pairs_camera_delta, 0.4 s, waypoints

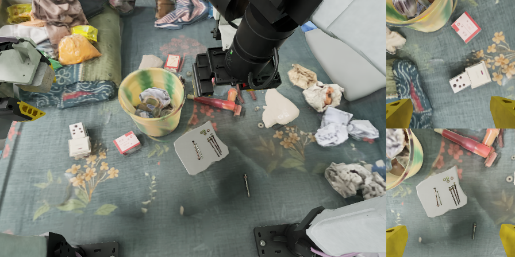R 67 -79 385, -10 23 97, 98 -13 13, 84. L -295 -66 389, 34 31 89, -7 95 -31, 69. Camera 552, 6 -45 -89

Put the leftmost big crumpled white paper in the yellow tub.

R: position x=-1 y=+2 z=+4 rotation rx=-0.8 ry=+0.2 rz=-0.3 grip=+1 | L: position x=+0 y=+0 z=+0 rotation rx=-0.6 ry=+0.5 rz=+0.0 grip=+1
